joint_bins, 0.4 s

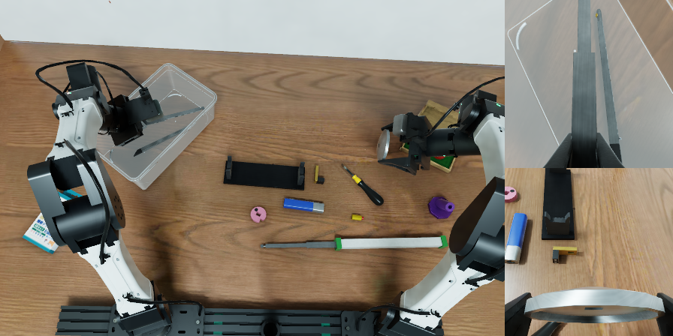R joints -18 113 89 -71 -53 -107, 379 -238 178, 22 77 -60, 98 -14 17, 76. L joints 19 117 89 -45 25 83, 448 336 109, 40 -30 -87, -87 -43 -25, 14. Camera -23 57 933, 41 0 -91, 4 -100 2

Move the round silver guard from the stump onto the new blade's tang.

128 128 128 128 128 128 171 128 132 123 138 128 128 0
